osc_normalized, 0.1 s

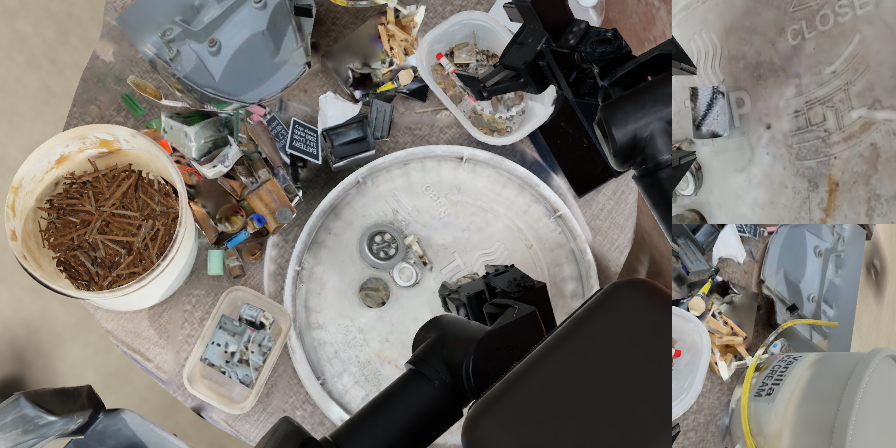R 449 -340 167, 76 21 -62, 26 -97 -1, 107. L 221 -149 55, 40 -10 -91, 31 95 3, 57. Camera 187 114 1202, 18 -15 -97, -64 -77 0

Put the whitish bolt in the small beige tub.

[0.000, 0.000, 0.000, 0.000, 0.000, 0.000, -1.00, 0.006, 0.006, -0.028, -0.011, 0.013, 0.037, -0.10]
